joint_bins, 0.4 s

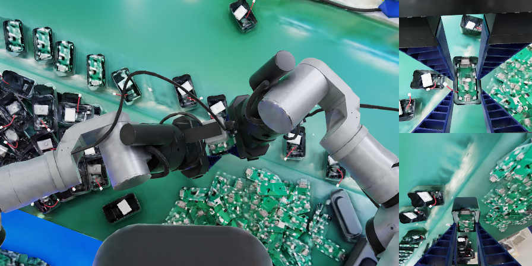R joints -43 -40 38 -95 -67 84 31, 339 -95 100, -6 27 -96, -97 -25 -1, 34. L joints -44 34 -61 -99 50 47 99, 331 -68 76, 17 -62 -76, -97 -26 0, 42. Camera 137 -38 1142, 21 0 -98, 1 -100 0

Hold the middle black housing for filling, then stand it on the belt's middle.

127 126 126 123 125 131 131 74 128 128 128 128 128 128 128 0
